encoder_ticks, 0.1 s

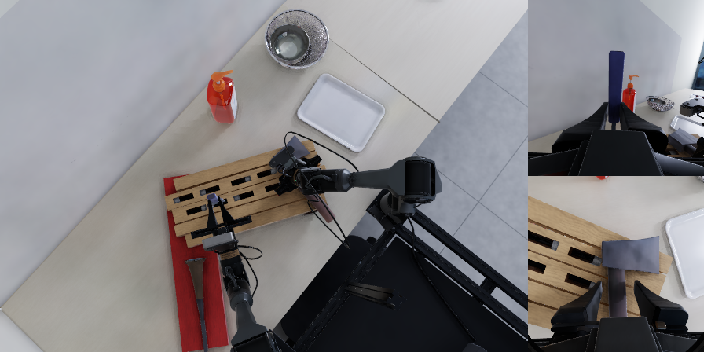R joints 45 94 -56 -22 48 59, 298 -163 104, 30 -13 -94, -19 -98 8, 56. L joints -26 99 -37 6 -67 -2, 392 65 249, 82 -56 12, -56 -83 -1, 20. Camera 201 88 1340, 13 -15 -98, -76 -65 0
2555,3113,1411,1798,2589,2717,56,1757,3180,1627,2119,1288,2027,20

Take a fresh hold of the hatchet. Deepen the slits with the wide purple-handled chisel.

2556,3073,1353,1826,2690,2675,56,1757,3180,1627,2119,1288,2027,0
